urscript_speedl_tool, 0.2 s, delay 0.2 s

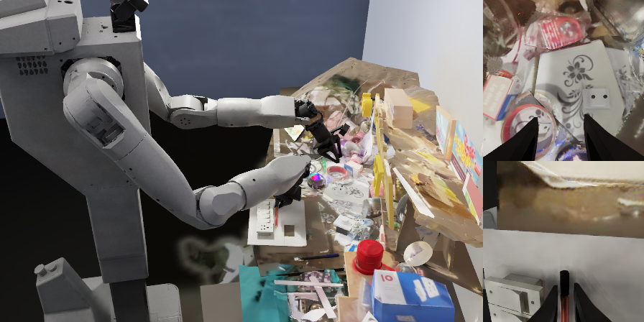R 132 1289 1607, -32 93 19, 94 34 -6, 14. L 355 1178 1744, 59 76 -27, -42 0 -91, 39. Base. Camera 1307, 0 56 83, 100 0 0

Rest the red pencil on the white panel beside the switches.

speedl(in_tool([-0.023, -0.001, -0.156, -0.08, 0.05, -0.09]), a=5) # right
rq_move(217) # right
speedl(in_tool([0.000, 0.000, 0.000, 0.00, 0.00, 0.00]), a=5) # left
rq_move(142) # left
set_base([0.000, 0.000, 0.00])
